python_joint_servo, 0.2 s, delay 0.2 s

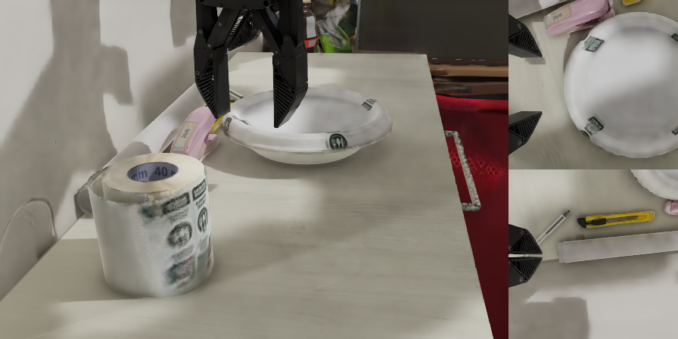R joints -67 -51 69 -110 1 55 48, 591 -193 80, 53 17 -83, 85 -12 51, 2. L joints -78 40 -78 -101 -15 41 -93, 494 154 80, 0 0 -100, -95 32 0, 65. Camera 367 759 286, 19 -90 -40, -98 -19 -3
right.servo_j([-1.170, -0.882, 1.210, -1.917, 0.021, 0.953, 0.837])
right.gripper.move(0.002)
left.servo_j([-1.364, 0.694, -1.362, -1.759, -0.266, 0.713, -1.631])
left.gripper.move(0.065)

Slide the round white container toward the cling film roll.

right.gripper.move(0.001)
left.servo_j([-1.346, 0.679, -1.444, -1.714, -0.216, 0.704, -1.513])
